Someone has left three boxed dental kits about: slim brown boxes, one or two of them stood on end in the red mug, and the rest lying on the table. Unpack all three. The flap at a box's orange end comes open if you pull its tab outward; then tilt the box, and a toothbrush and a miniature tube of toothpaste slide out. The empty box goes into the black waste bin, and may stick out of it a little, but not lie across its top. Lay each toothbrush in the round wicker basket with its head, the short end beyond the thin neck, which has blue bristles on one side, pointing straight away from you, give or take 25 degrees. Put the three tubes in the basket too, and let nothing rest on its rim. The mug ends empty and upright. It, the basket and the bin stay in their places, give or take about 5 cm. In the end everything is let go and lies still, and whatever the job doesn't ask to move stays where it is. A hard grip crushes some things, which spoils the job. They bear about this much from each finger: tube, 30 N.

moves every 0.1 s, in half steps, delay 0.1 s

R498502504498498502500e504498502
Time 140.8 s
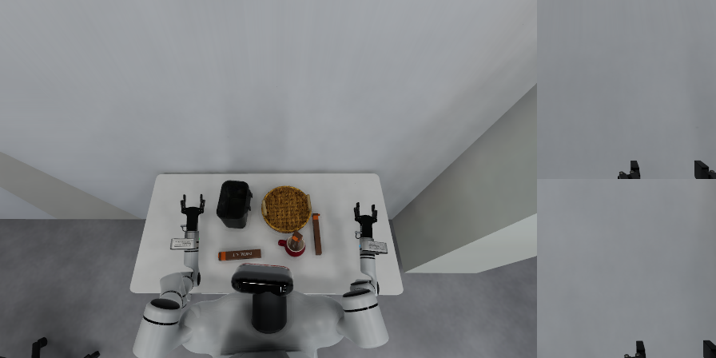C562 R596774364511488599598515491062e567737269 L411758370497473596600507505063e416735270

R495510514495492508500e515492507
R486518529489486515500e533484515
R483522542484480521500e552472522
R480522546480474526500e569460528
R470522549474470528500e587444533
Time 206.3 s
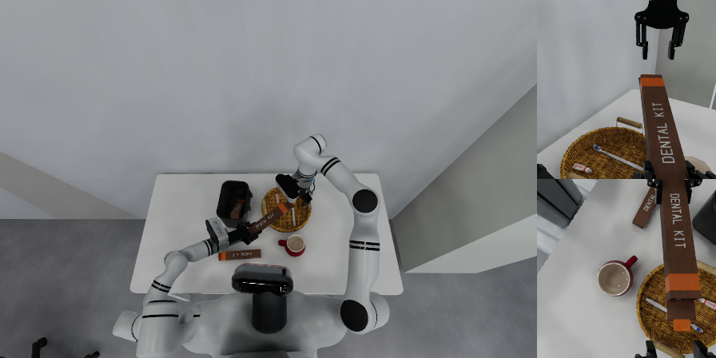C562 R522740354498600498445501584047e555657314 L480760335575546547553500415034e395730247

R554466471500502500507 L499514532
R548470476 L500508524
R536476475 L501506516
R530482477 L501504512
R525486482 L501502510
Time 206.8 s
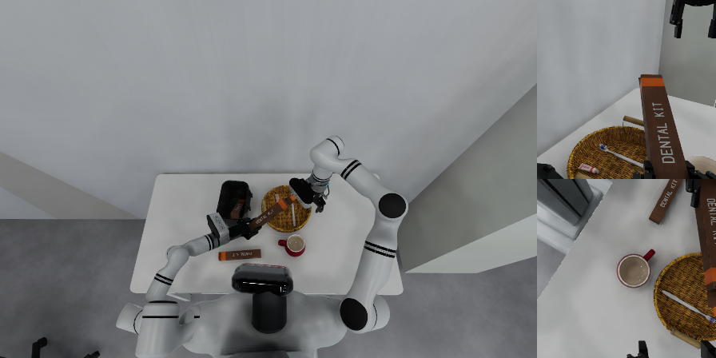C562 R533734347499600498445501584058e566651309 L480763340575546547553500415034e396730252

R519488486 L499502508
R513490491 L499502506
R511492493 L498500504
R509494493 L500498504
R509494493
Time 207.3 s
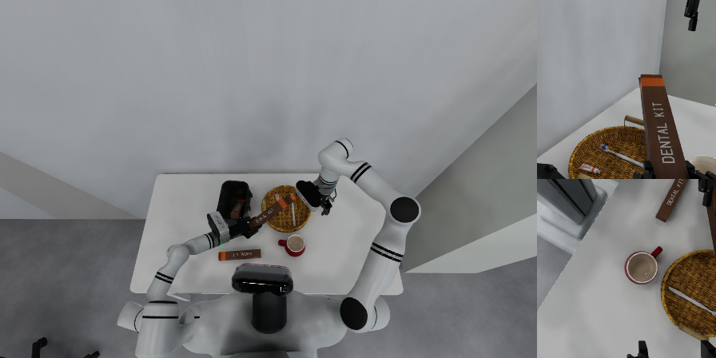C562 R537732344499600498445501584058e571649305 L480764341575546547553500415034e396731253

R509492491
R509492491
R506494496
hold
hold
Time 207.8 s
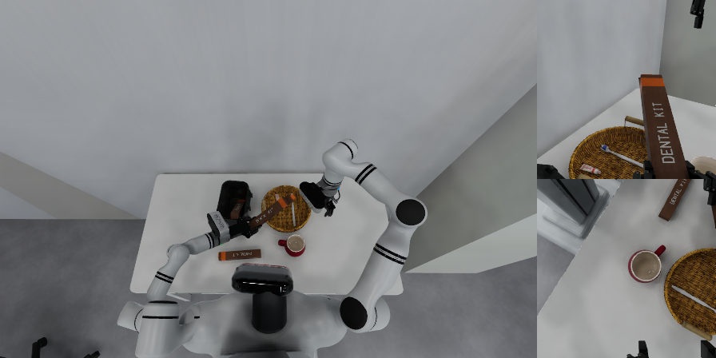C562 R539731342499600498446501584058e573648304 L480764342575546547553500415034e396730253

hold
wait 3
Le478486504
Le457468516
L496502500e446456523
L494502502e446450529
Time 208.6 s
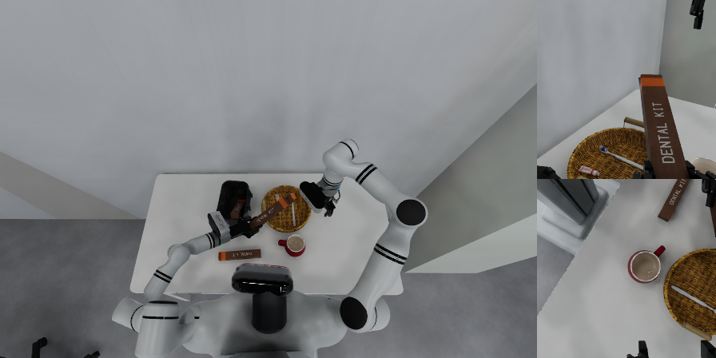C562 R539730342498600498446500584058e574648304 L480763342575545547553500415035e392727255

L496502498e447444535
L494502501e447436541
L492502503e450432546
L490504503e456428552
L486508503e463424555
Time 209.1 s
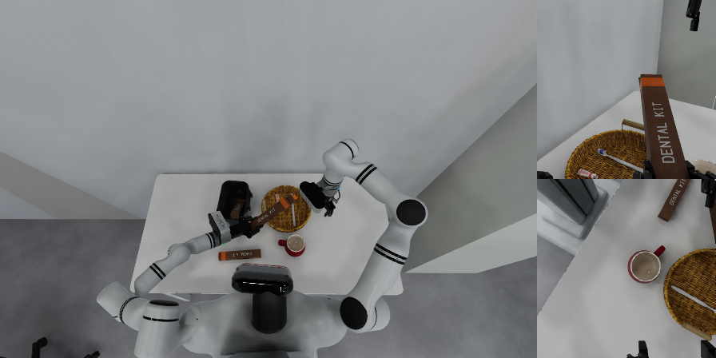C562 R539730342498600498446500584058e574648304 L482763341576545547552501414035e383717262

L485508507498494502490e472436547
L481512510496492502490
L482516506496494502490
L486514503496496502490
L490510503e491478517
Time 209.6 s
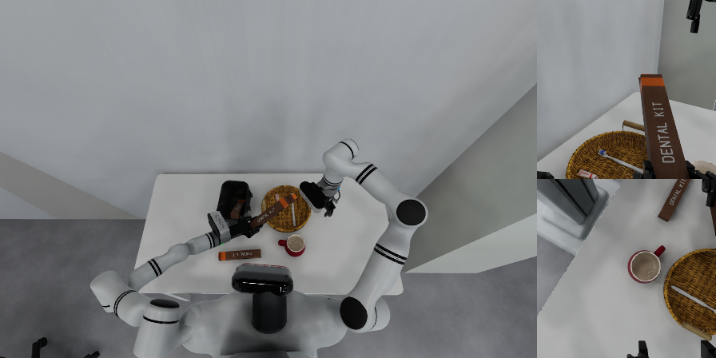C562 R539730342498600498446500584058e574648304 L481763341576545547552500415034e379710268

L494504502
L496502502
hold
hold
hold
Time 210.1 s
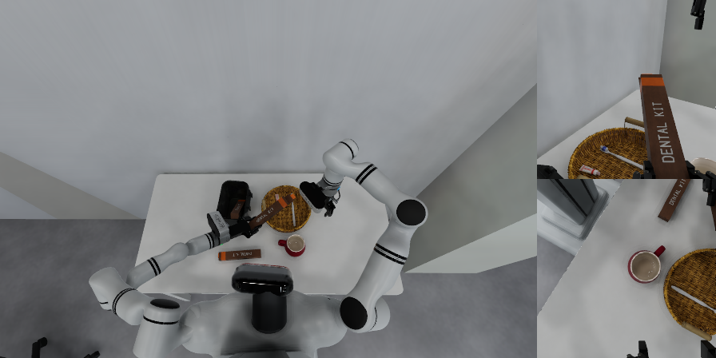C562 R539730342498600498446500584058e574648304 L480763342575545548553500415034e378708269

hold
hold
hold
L504506502498494502490
L506512505496490504490
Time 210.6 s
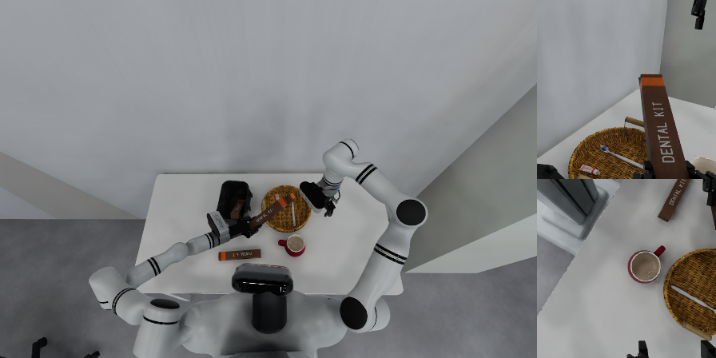C562 R539730342498600498446500584058e574648304 L480764341575546548555499416034e379706272

L515516513495484508490
L520522520491474511490
L526520522489472513490
L530524522487470511490
L535532505483470511490e579526552
